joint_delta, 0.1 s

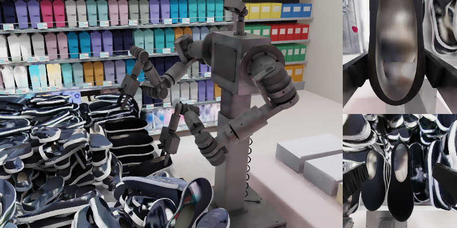R joints 152 -97 -99 -80 -16 120 16, 569 -162 448, 47 0 -89, 0 -100 0, 90. L joints 36 83 -3 -88 -40 97 -96, 411 101 196, 27 -1 -96, -2 -100 0, 55. Camera 943 1675 1068, -32 -88 -34, -94 34 0

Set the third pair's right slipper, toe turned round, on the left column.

R515498502504498511496499 L495503493484495518493459
